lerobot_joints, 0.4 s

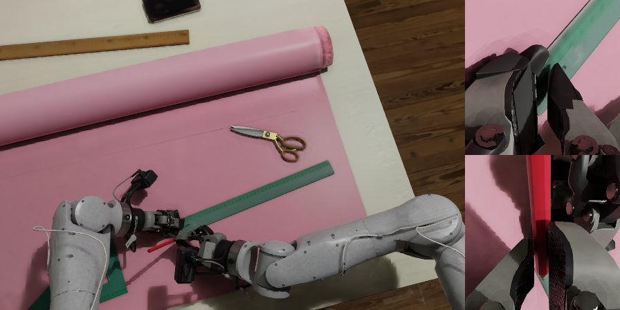R joints -9 -83 -13 -92 -36 27 24, 417 228 56, 52 73 -43, 85 -39 36, 7. L joints -4 -51 31 -50 -64 -29 -75, 461 222 13, -19 -72 -67, -19 -65 74, 0. Camera 284 147 1100, 27 -9 -96, -30 -95 0
{"right_j1.pos": -9.3, "right_j2.pos": -83.3, "right_j3.pos": -13.2, "right_j4.pos": -91.8, "right_j5.pos": -36.3, "right_j6.pos": 27.4, "right_j7.pos": 24.3, "right_grip.pos": 6, "left_j1.pos": -3.9, "left_j2.pos": -50.7, "left_j3.pos": 31.4, "left_j4.pos": -50.4, "left_j5.pos": -64.2, "left_j6.pos": -28.6, "left_j7.pos": -74.7, "left_grip.pos": 0}

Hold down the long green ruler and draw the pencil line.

{"right_j1.pos": -10.1, "right_j2.pos": -83.3, "right_j3.pos": -14.0, "right_j4.pos": -91.0, "right_j5.pos": -36.8, "right_j6.pos": 27.2, "right_j7.pos": 23.3, "right_grip.pos": 0, "left_j1.pos": -3.6, "left_j2.pos": -50.9, "left_j3.pos": 32.1, "left_j4.pos": -50.4, "left_j5.pos": -63.8, "left_j6.pos": -28.5, "left_j7.pos": -74.4, "left_grip.pos": 0}
